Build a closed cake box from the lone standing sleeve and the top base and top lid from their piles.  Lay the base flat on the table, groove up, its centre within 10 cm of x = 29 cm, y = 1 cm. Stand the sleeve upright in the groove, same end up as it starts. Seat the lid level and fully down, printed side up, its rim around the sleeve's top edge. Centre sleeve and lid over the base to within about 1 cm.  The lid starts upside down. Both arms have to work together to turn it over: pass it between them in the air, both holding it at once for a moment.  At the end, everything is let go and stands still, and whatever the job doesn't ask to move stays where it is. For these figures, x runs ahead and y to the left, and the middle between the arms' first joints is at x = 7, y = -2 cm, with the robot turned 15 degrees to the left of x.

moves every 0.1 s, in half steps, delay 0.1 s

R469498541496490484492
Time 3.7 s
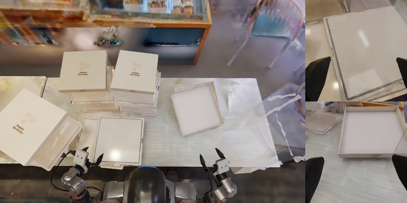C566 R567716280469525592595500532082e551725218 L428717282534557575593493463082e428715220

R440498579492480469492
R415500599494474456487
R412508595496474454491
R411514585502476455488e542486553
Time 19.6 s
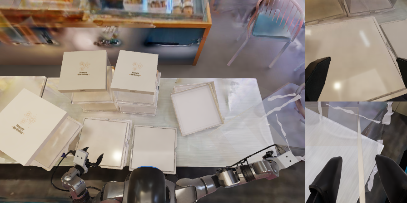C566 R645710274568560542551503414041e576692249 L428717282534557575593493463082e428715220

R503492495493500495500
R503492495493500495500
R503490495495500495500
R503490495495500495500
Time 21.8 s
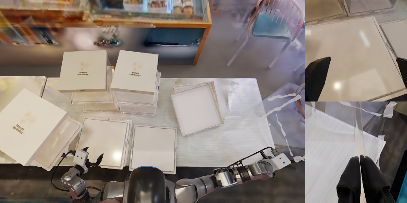C566 R647722273568560542551502414003e575698249 L428717282534557575593493463082e428715220

R511454490494498497498
R514438488493498495498
R515438490493498495498
R517434490495498495498
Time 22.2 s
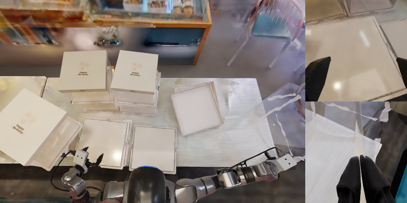C566 R649714271568560541550502414003e576690248 L428717282534557575593493463082e428715220

R516434486495498495498
R512462484491498495498
R506496487488500498498
R508498487490500497498
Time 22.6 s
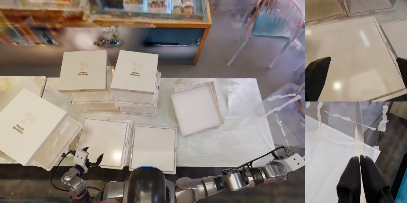C566 R649708272567560544552504415003e576680247 L428717282534557575593493463082e428715220

R510490486491502495498
R510486486491502495498e502504498
R509486489491500495498
R508486487491500495498
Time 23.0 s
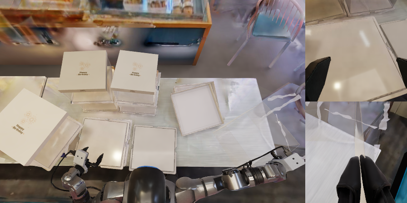C566 R649708272567560543552503415003e576679247 L428717282534557575593493463082e428715220

R510486486493500495498e502508500
R511486488493502495498e502508498
R511484488495502495498
R509488493495500495498
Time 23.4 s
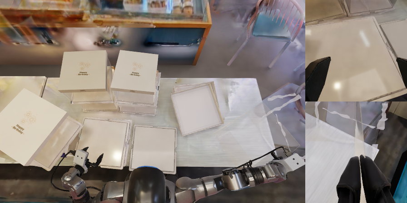C566 R650708272568560543552503414003e576679247 L428717282534557575593493463082e428715220

R509490489493500495498e502508498
R509488489493500495498
R509486491493502495498
R507488491494502497498
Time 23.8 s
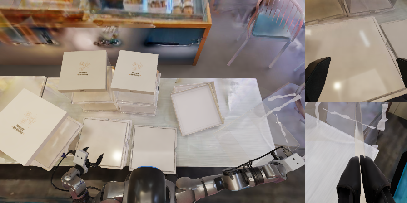C566 R650708272568560543552503415003e576679247 L428717282534557575593493463082e428715220

R509490489494502497498
R508492487492502497498e502508498
R510488486493502495498e502508498
R510488486493500495498e502508498
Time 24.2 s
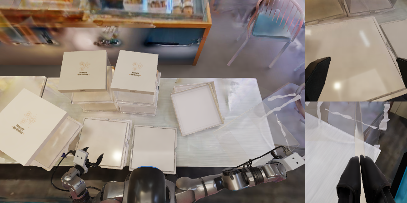C566 R649708272567560543552503415003e576679247 L428717282534557575593493463082e428715220

R509488491495500495498
R505490495
R505492495
R505494495e502508498
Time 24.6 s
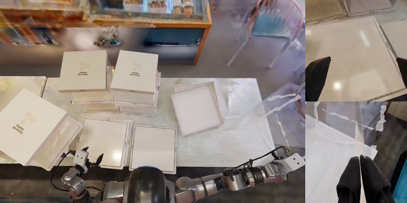C566 R650707271568560542552501415003e576678247 L428717282534557575593493463082e428715220

R505492495e502508498
R505492495e502508498
R505492495e502508498
R505494495e502510498
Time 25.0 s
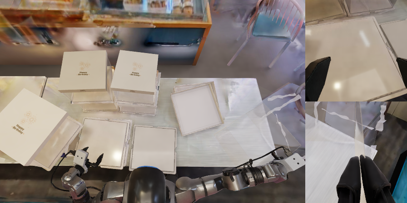C566 R650707271568560542552500415003e576678247 L428717282534557575593493463082e428715220

R504494497e502510498
R502496500
R499502504
R500504500
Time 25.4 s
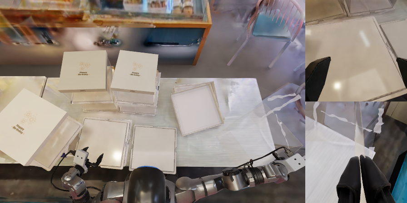C566 R651706270570558542552499414003e576679247 L428717282534557575593493463082e428715220

R500504500
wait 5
R496474513503500494498
R489450526507498489498
R480420543509496481498
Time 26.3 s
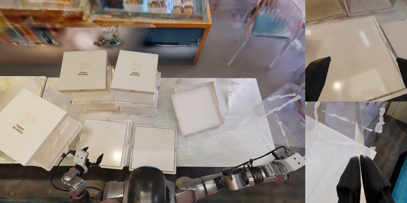C566 R650704273570557543553499415003e576680249 L428717282534557575593493463082e428715220

R472406548511492478498
R458402564511484476498
R449406572509480477498
R431416586507470479498
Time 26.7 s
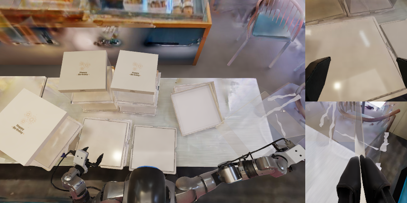C566 R644687282574544552558497419003e575684254 L428717282534557575593493463082e428715220

R420424594507462481498
R405444600502452484498
R393460604498446488498
R385472601495440493498
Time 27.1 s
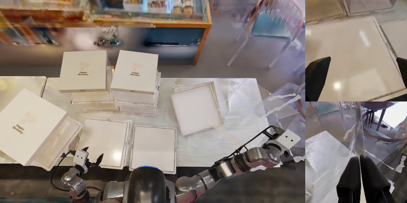C566 R630675298563534570576491436003e573685258 L428717282534557575593493463082e428715220

R378480598493436495498
R375488588490434497498
R374488578488434500498
R374490564486434502498
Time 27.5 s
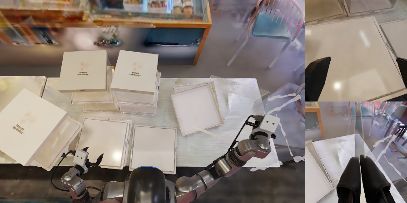C566 R609671314533537587594486470003e572682260 L428717282534557575593493463082e428715220

R373492558484436502498
R373498548482436502498
R373498542480436503498
R373502532478436503498
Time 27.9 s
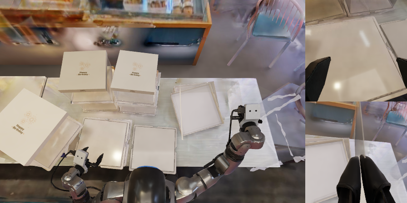C566 R585668323495546589598484514003e570676262 L428717282534557575593493463082e428715220

R372502524478436503498e482464515
R367514519478434503498e484472514
R362518513480434505498
R358526508480434505498
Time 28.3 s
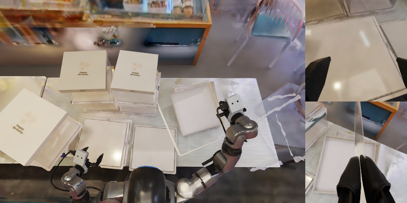C566 R566669326468556577588487546003e567672265 L428717282534557575593493463082e428715220

R353526502485434506498
R352536496487434506498
R350542495491434505498
R355548492495438507498
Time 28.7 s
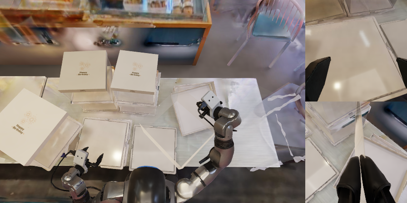C566 R542678327443564552564495576003e564674270 L428717282534557575593493463082e428715220

R359548489497442508498
R365550489501446510498e476534530
R373548489503450510498e473530526
R379554487501452510498
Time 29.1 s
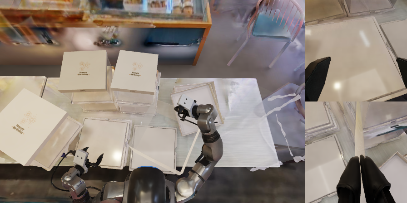C566 R517693325428564525533500594003e559682276 L428717282534557575593493463082e428715220

R381558488501454510498
R396552492505460507498
R404544495507464507498
R441536500505480507498
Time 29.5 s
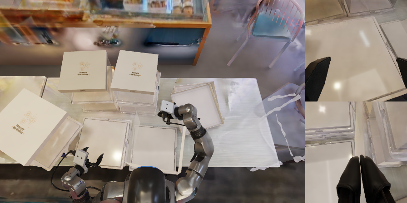C566 R501705322423563507510502599003e554688280 L428717282534557575593493463082e428715220

R474532504505492507498
R493508505505500507498
R488488504507498507498
R486476504507498507498
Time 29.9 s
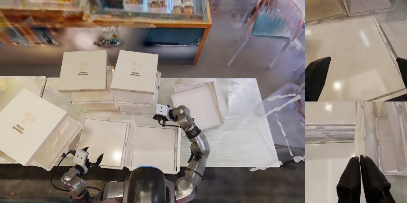C566 R499712321423563505507502600003e552692280 L428717282534557575593493463082e428715220

R489476506505498507498
R489478506505500505498
R491478505503500506498
R489476506503500508498
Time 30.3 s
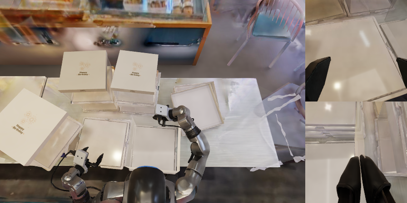C566 R499712322423564505507501600003e552692280 L428717282534557575593493463082e428715220

R489476506503500508498
R489476506505500507498
R489474506505500507498
R489474506505500507498
R488474504505500507498
R488474504505500507498
R488474504505500507498
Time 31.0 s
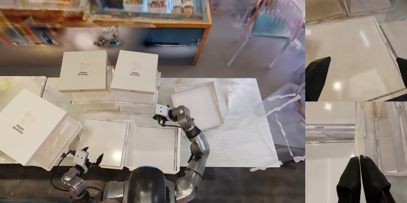C566 R499712321423564505507501600003e552693280 L428717282534557575593493463082e428715220

R491476505503500508498
R491476505503500508498
R489488508503500508498
R485498508503500508498
R485506508503500508498
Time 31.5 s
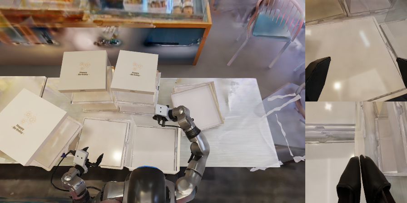C566 R499713321423564504507502600003e552693280 L428717282534557575593493463082e428715220

R487508508505500507498
R489498508505500507498
R489486508505500507498
R489478506505500507498
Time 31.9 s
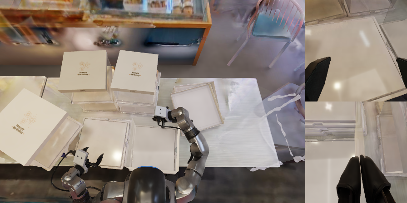C566 R498717321423563504507502600003e552696280 L428717282534557575593493463082e428715220

R489478506503500508498
R489478506503500508498
R489478506503500508498
R489478508503500508498
R489478508503500508498
R489478508503500508498
R489476506505500507498
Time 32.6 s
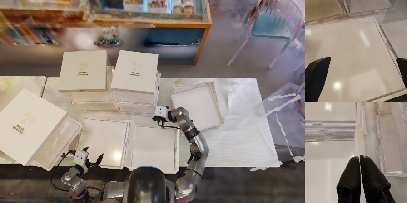C566 R498717322423563504507502600003e552696280 L428717282534557575593493463082e428715220

R489476506505500507498
R489476506505500507498
R489476506503500508498
R489476506503500508498
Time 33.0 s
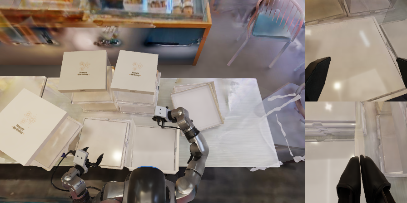C566 R498717322423563504507502600003e552696280 L428717282534557575593493463082e428715220

R487476508503500508498
R484478512503500510498
R484476512505500509498
R485476510505500507498
R489474508505500507498
R489474506505500507498
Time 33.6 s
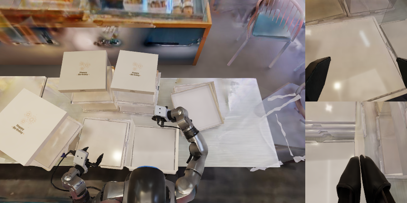C566 R497718322422562504506502600003e551696280 L428717282534557575593493463082e428715220

R489474506505500507498
R489476506505500507498
R489476506503500506498
R489476508503500506498
R491476507503500508498
R489476508503500508498
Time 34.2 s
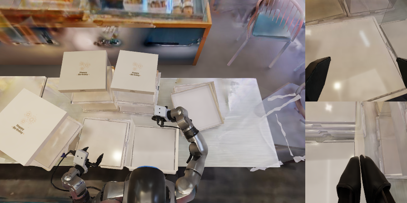C566 R498718323422563504507502600003e551696280 L428717282534557575593493463082e428715220

R489476506505500507498
R489476506503500508498
R489476506505500507498
R491476505503500508498
R489476506505500507498
R489480506503500508498
R489484508503500508498
R491490507503500508498
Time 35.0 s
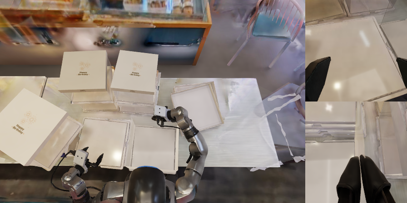C566 R497718322422562504506502600003e551696280 L428717282534557575593493463082e428715220

R491494507503500508498
R491496505503500508498
R489496506503500508498
R487492508505500507498
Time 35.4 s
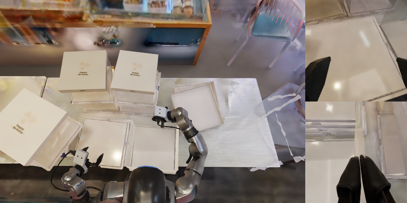C566 R498721322422562503506502600003e551697280 L428717282534557575593493463082e428715220

R487490508505500507498
R487486510505502507498
R487488510505502507498
R491490507505504509498
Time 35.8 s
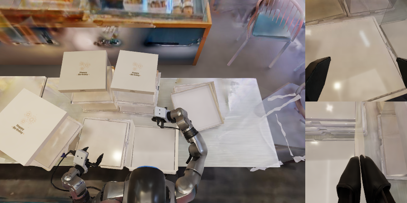C566 R497721322422562503505501600003e551698279 L428717282534557575593493463082e428715220

R493492505508502511498
R494494501507502509498
R496494501509502507498
R496496501507504507498
